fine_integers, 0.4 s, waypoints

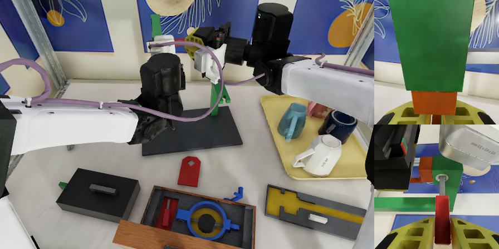R 447 17 344, 33 94 -1, 1 0 100, 12. L 453 91 289, 97 22 -1, 22 -98 -1, 8. Camera -81 -9 606, 70 4 -71, 5 -100 -1
44733,1654,34356,3582,20481,20382,1247,45316,9079,28900,-21167,-2312,-20848,779

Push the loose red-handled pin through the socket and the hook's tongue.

44292,2650,34335,3625,20556,20336,34,45202,9283,29869,-20910,-2978,-21181,0
